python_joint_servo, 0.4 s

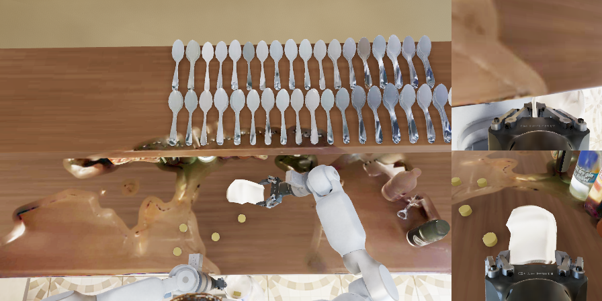R joints -44 52 1 75 -1 -10 -70, 482 -177 37, 13 67 -73, 98 -19 0, 75. L joints 56 -53 44 -108 -104 19 -49, 174 -40 -75, 3 -43 -90, -9 -90 42, 8. Camera 40 -43 1380, 43 -2 -91, -5 -100 0
right.servo_j([-0.769, 0.902, 0.021, 1.313, -0.019, -0.168, -1.227])
right.gripper.move(0.075)
left.servo_j([0.971, -0.919, 0.768, -1.882, -1.814, 0.328, -0.847])
left.gripper.move(0.008)

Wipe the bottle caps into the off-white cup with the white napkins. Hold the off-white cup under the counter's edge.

right.servo_j([-0.787, 0.902, 0.017, 1.300, -0.018, -0.143, -1.210])
right.gripper.move(0.034)
left.gripper.move(0.000)
